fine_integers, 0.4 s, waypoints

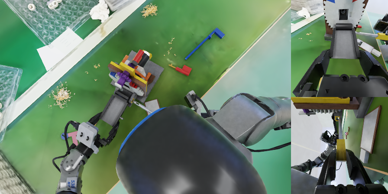R 92 -73 66, 70 71 -1, -1 0 -100, 18. L 215 52 69, 20 -92 -34, -96 -26 14, 58. Camera 91 14 765, 14 -13 -98, -69 -72 0
9204,-7334,6623,-14859,6227,-5994,1778,21455,5224,6893,17081,-11877,10636,5785

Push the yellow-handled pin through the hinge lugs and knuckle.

9206,-7337,6622,-14864,6223,-6016,0,21484,5232,7012,17636,-12173,9821,1727
